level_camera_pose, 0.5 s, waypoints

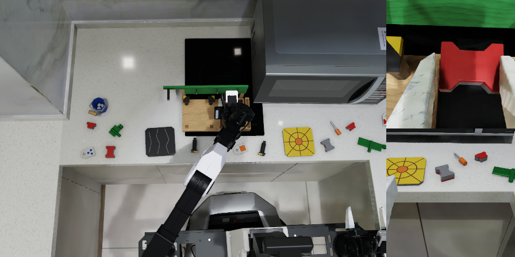R 547 1162 73, 1 5 100, 100 4 -1, 101. L 129 1277 486, -2 55 83, 100 1 2, 44. Camera 1336, 0 96 28, 100 0 0
R637791268501505600600504499101 L532819372498555583600501502044

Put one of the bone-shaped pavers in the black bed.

L532820372498555583600501502000
